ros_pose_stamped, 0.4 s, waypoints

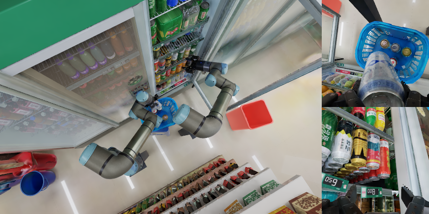R 474 -440 1227, 72 51 -47, -58 82 0, 77. L 354 -86 1090, -1 -23 -97, -12 97 -22, 65. Camera 49 18 2397, 18 -10 -98, -50 -87 0
right_pose: {position: {x: 0.4739, y: -0.4399, z: 1.2269}, orientation: {x: -0.258, y: 0.817, z: 0.157, w: 0.492}}
right_gripper: {position: 0.0769}
left_pose: {position: {x: 0.3536, y: -0.0861, z: 1.0901}, orientation: {x: 0.059, y: -0.992, z: 0.114, w: 0.012}}
left_gripper: {position: 0.0651}

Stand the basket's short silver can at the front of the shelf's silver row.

right_pose: {position: {x: 0.4740, y: -0.4397, z: 1.2272}, orientation: {x: -0.258, y: 0.817, z: 0.157, w: 0.492}}
right_gripper: {position: 0.0770}
left_pose: {position: {x: 0.3946, y: -0.0509, z: 1.2116}, orientation: {x: 0.262, y: -0.954, z: 0.140, w: 0.046}}
left_gripper: {position: 0.0244}
